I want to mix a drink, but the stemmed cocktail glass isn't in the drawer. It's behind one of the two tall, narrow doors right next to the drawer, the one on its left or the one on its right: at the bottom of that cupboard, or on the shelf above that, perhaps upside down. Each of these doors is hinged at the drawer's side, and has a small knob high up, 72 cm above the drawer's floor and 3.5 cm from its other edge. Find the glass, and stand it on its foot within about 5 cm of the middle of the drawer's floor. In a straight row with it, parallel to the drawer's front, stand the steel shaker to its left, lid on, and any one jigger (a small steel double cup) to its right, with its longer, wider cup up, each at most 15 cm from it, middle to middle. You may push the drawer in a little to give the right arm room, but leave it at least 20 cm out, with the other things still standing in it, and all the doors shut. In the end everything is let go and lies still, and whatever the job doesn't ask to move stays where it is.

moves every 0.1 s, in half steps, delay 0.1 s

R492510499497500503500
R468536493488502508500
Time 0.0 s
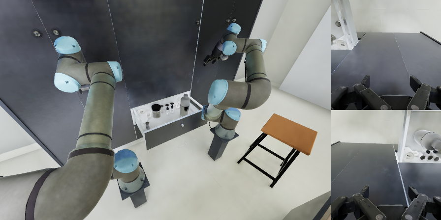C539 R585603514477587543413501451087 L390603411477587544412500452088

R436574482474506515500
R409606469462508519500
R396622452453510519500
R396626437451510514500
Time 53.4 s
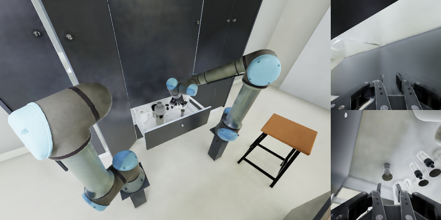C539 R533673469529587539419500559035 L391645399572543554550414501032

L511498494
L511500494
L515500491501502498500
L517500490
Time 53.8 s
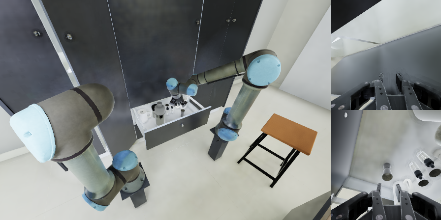C539 R533673469529587539419500559035 L393644398572543554550414501032

L522500488
L528500486500502500500
L530500484
L530500484
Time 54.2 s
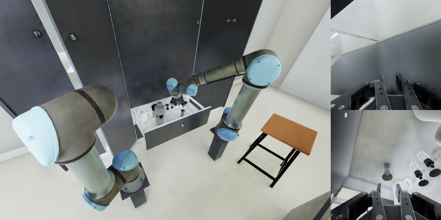C539 R533673469529587539419500559035 L398644395573542553550413500032

L530500484500502500500
L530500486
L530500486500504500500
L528502486
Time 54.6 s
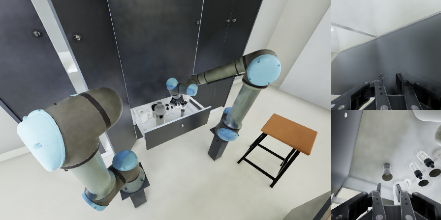C539 R533673469529587539419500559035 L403644393574542552550413500032

L530500486
L531500489
L532500492500502500500
L532500492
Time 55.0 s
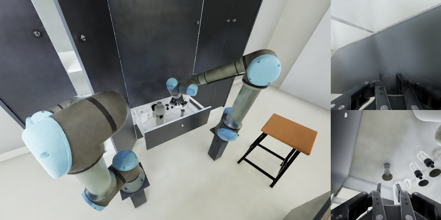C539 R533673469529587539419500559035 L408644391575543551550413499032

L532500490500504500500
L532500490
L532500492
L532500492
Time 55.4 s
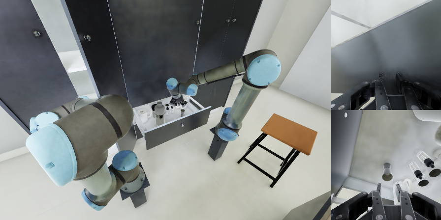C539 R533673469529587539419500559035 L414644389576543550550413498032

L531500493500502500500
L530500495
L532500496
L534500497500502500500
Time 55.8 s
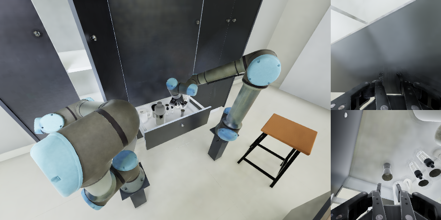C539 R533673469529587539419500559035 L420644388576543549550413498032

L534500497
L532500496
L532500496500502500500
L531500498
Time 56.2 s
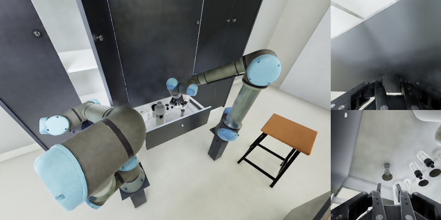C539 R533673469529587539419500559035 L426644387577543548550413497032

L522500500
L522500500
L525500502500502500500
L534500501
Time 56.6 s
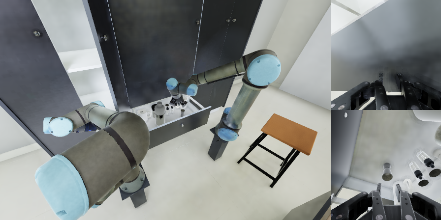C539 R533673469529587539419500559035 L431645387577543547550413497032

L533500503500504500500
L532500502
L532500502
L532500502
